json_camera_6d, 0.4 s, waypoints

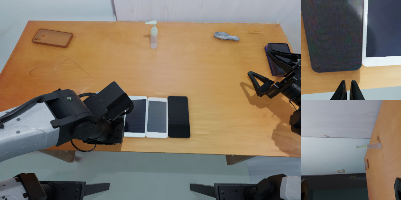R 329 -104 489, -61 -70 35, -1 46 89, 94. L -114 108 509, 9 34 93, 100 -1 -10, 7. Camera 554, 0 -43 -90
{"right": {"position": [0.329, -0.104, 0.489], "rotation": [0.789, -0.543, 0.289, -0.012, 0.456, 0.890], "gripper": 0.094}, "left": {"position": [-0.114, 0.108, 0.509], "rotation": [0.025, -0.939, 0.343, 0.995, -0.008, -0.096], "gripper": 0.007}}

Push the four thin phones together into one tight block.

{"right": {"position": [0.328, -0.103, 0.488], "rotation": [0.785, -0.546, 0.292, -0.015, 0.454, 0.891], "gripper": 0.094}, "left": {"position": [-0.121, 0.122, 0.517], "rotation": [0.039, -0.925, 0.379, 0.997, 0.010, -0.078], "gripper": 0.007}}
